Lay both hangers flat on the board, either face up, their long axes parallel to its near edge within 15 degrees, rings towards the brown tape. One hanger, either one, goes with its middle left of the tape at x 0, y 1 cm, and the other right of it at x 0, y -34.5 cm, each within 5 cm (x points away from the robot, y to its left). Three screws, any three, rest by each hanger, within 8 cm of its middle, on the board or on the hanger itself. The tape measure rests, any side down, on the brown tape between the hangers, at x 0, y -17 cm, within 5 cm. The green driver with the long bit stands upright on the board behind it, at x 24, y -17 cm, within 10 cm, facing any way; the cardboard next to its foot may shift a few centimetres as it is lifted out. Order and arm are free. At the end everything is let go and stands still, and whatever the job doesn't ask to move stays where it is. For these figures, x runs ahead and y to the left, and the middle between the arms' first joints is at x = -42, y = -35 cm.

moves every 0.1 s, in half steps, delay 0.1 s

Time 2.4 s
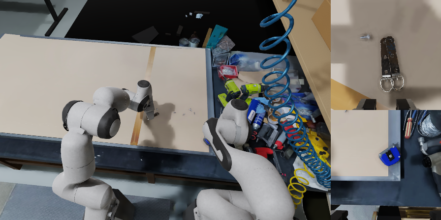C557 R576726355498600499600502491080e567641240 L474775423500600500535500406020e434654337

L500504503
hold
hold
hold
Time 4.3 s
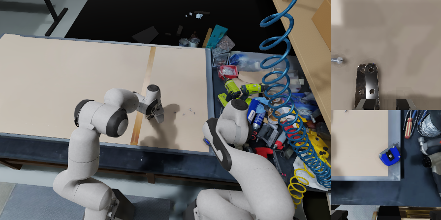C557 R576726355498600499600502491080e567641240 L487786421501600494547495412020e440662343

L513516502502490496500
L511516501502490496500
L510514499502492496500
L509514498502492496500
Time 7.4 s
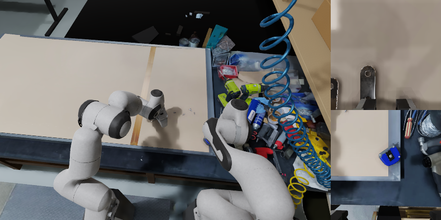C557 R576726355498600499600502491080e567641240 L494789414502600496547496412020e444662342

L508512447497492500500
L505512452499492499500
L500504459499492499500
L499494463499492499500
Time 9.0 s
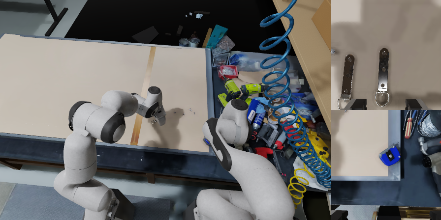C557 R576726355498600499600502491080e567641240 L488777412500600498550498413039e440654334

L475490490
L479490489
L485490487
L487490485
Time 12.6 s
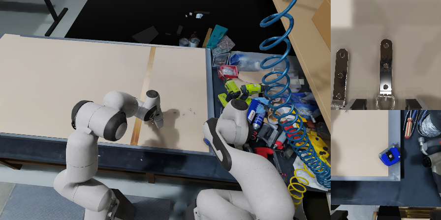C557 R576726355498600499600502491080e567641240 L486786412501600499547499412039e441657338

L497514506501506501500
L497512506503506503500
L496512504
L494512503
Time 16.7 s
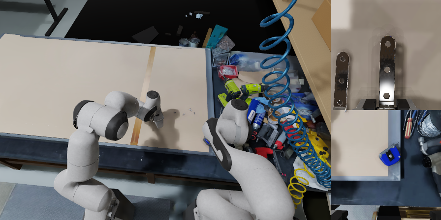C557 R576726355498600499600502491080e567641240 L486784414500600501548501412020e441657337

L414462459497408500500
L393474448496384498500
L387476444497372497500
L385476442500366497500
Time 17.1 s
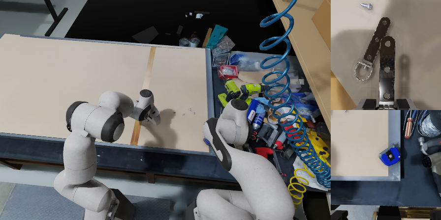C557 R576726355498600499600502491080e567641240 L471783411498600500584502446020e438652333

L388474442502364496500
L389474441502364496500
L392474441503364494500
L394476443503364494500
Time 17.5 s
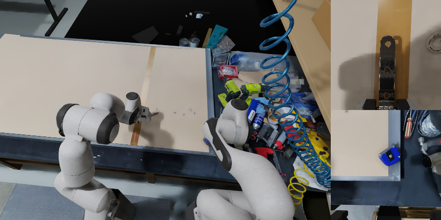C557 R576726355498600499600502491080e567641240 L452782405497600500599503512020e434648328

L395476444502364493500
L395478444502362493500
L396478446502362493500
L401484447503366494500
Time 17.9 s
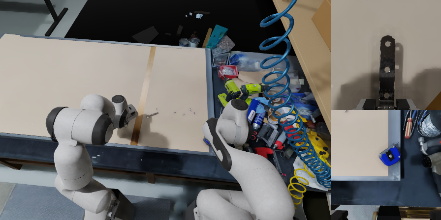C557 R576726355498600499600502491080e567641240 L433782399497600499569502573020e430644324

L406490448503370494500
L431512457502396493500
L455530465502420493500
L484534477502450493500
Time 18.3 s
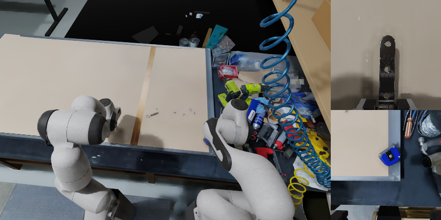C557 R576726355498600499600502491080e567641240 L418783394498600500520501598020e427643323

L499534487500472497500
L506526495500484497500
L510518499500488497500
L511510501499490496500
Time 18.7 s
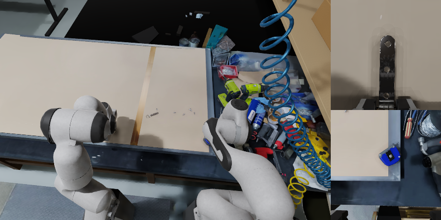C557 R576726355498600499600502491080e567641240 L417787392498600500511500599020e428645325

L510506502499492496500
L510504505499492496500
L510504505500492494500
L510504505500492494516
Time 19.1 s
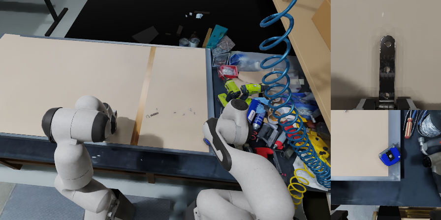C557 R576726355498600499600502491080e567641240 L417788392498600500510500599020e428645326

L510502505499492496516
L510502505499494496510
L510502505500494497500
L508502503500494497500
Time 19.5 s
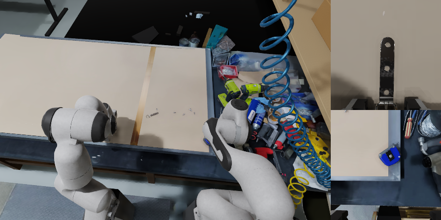C557 R576726355498600499600502491080e567641240 L417788392499600500509500600035e428645326

L506502503
L503502503
hold
hold
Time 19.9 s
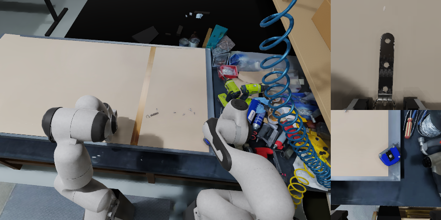C557 R576726355498600499600502491080e567641240 L418788392500600500507500600035e428645326

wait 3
L500490500
L500482500
L507454502
L513426505
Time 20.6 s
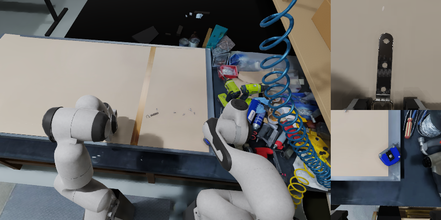C557 R576726355498600499600502491080e567641240 L418788393500600500506500600035e428645325

L547418519499494499506
L582420534500486497506
L618442549500480497500
L636466560500478500500
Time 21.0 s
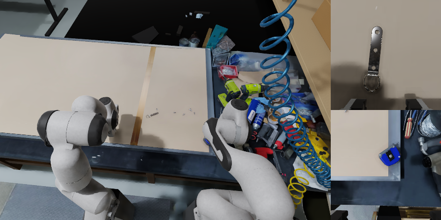C557 R576726355498600499600502491080e567641240 L430777399502600501497500600040e429643321

L644486569498476504500
L645498576498474504500
L642508582497472506500
L640512586497472506500
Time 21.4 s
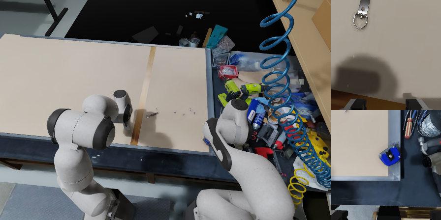C557 R576726355498600499600502491080e567641240 L450774408502600501484499599040e436645323

L640512589498470504500
L642510590498470504500
L636508587500472503500
L629504582499474501500
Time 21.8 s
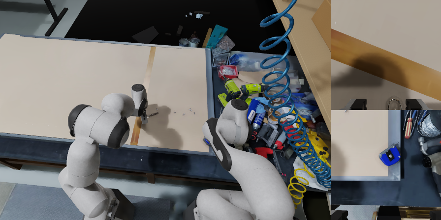C557 R576726355498600499600502491080e567641240 L472776420501600500469500595040e446653329

L595502565499482501500
L560500548500488503500
L525498531500492503500
L508494517
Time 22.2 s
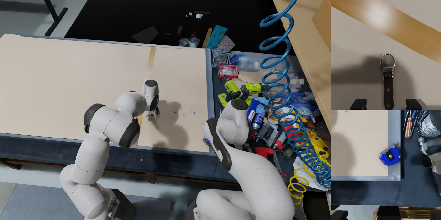C557 R576726355498600499600502491080e567641240 L485778427500600500461500592040e453660334

L500490508
L497488506
L496486504
L496488504
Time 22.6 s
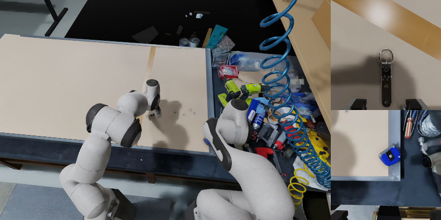C557 R576726355498600499600502491080e567641240 L486778428500600500460501592040e454661334

L496488504
L496490501
L499494499
L502496496
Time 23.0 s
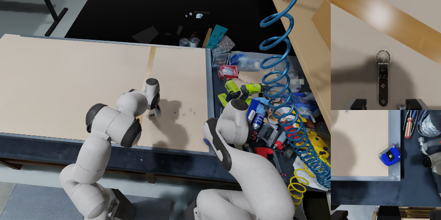C557 R576726355498600499600502491080e567641240 L485776429500600500460500592040e454661334

L502498496
L500498497
L497498497
L497498497
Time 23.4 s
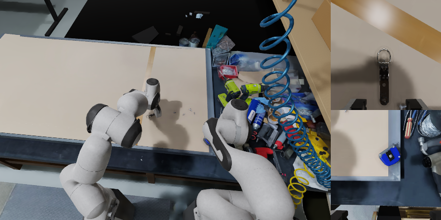C557 R576726355498600499600502491080e567641240 L485776429500600500460500592040e454661334

L497498497
hold
hold
hold
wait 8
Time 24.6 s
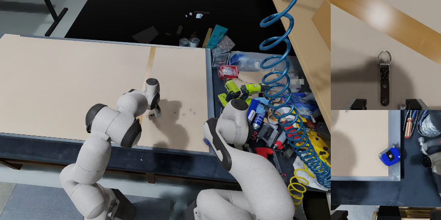C557 R576726355498600499600502491080e567641240 L485776428500600500460500592040e454660334

hold
L512514495499500499495
L523528490497500497495
L530546486496500498495
L533556489496500498495
L530560494497498500495
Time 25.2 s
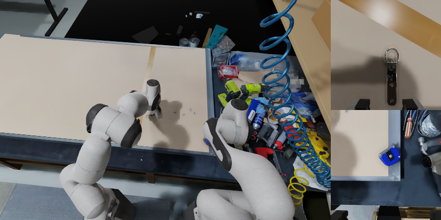C557 R576726355498600499600502491080e567641240 L488779425501600497460503592026e455661334

L522550504500498500495
L514546512500500500500
L511540517499500499495
L509532519
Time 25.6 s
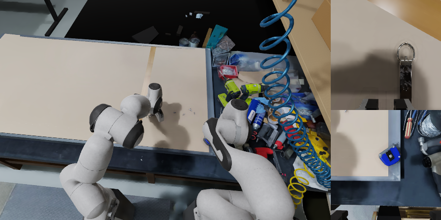C557 R576726355498600499600502491080e567641240 L489784422501600495459505591020e457663335

L509528522
L509526524
L507528523
L506530522
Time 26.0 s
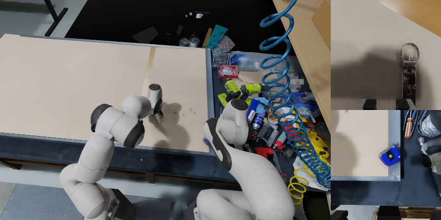C557 R576726355498600499600502491080e567641240 L489786422501600494458506591020e457664336

L506530519
L506532519
L505530517
L505528517
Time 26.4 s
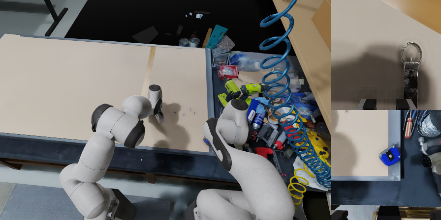C557 R576726355498600499600502491080e567641240 L489788422501600494458506591020e457665336

L505524517
L505522517
L505520517
L505518517
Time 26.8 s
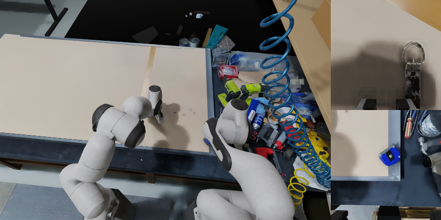C557 R576726355498600499600502491080e567641240 L489789422501600494458506591020e458666337

L505518517
L505518517
L505516517
L505512514
L504512510
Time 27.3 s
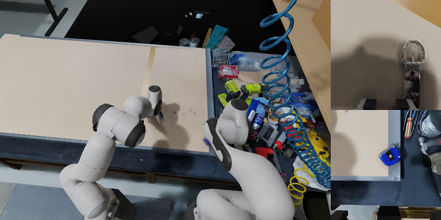C557 R576726355498600499600502491080e567641240 L490789424502600495459505591020e458666337

L503510506
L501510501
L500510500
L499510499
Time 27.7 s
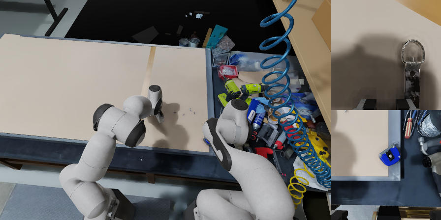C557 R576726355498600499600502491080e567641240 L490789424502600496459505591020e458667338

L500514494
L502518490
L505518485
L508518476
L510518469
L512518462
L512518457
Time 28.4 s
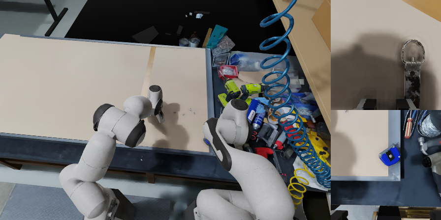C557 R576726355498600499600502491080e567641240 L491790424503600496460504591020e458667338

L511518450
L511518444
L510518437
L507518437494498503500
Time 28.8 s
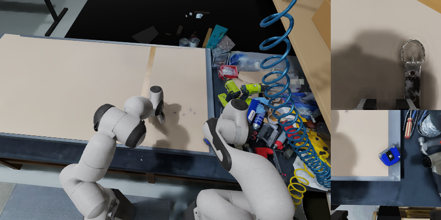C557 R576726355498600499600502491080e567641240 L493790423503600497461504592020e459667337

L506518438494496503500
L501508445494496503500
L497500449494496503500
L496468455497496506500
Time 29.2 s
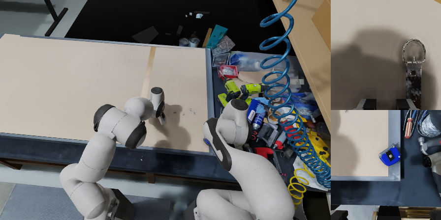C557 R576726355498600499600502491080e567641240 L494789421504600497461504592020e459666336

L496436457498496507500
L504418478501496507521
L508404500504496507521
L508418515504496507511
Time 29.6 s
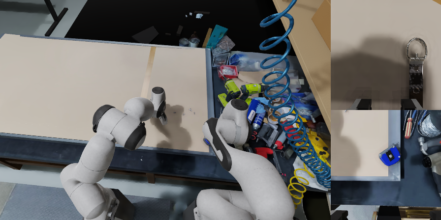C557 R576726355498600499600502491080e567641240 L497784420504600498461504592043e459664334

L506442522502496509500
L505466520501496510500
L502480517501496510500
L502488517501498510500
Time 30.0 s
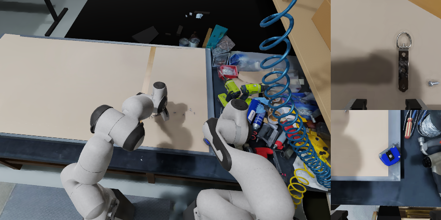C557 R576726355498600499600502491080e567641240 L499778423504600499460503592039e458662333

L501492518502498511500
L498492515502498511500
L498490515501496510500
L499488517501496510500
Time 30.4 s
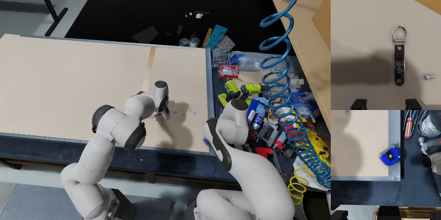C557 R576726355498600499600502491080e567641240 L501778425504600499461502592039e459664334

L498486513501496510500
L495486510501496510500
L493488507500496508500
L490488504500496508500
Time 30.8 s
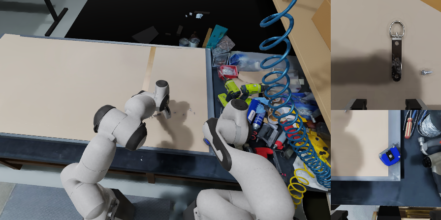C557 R576726355498600499600502491080e567641240 L502778427504600500461502592039e460665334

L489488502500496508500
L489486502500498508500
L493486501501498507500
L496488498
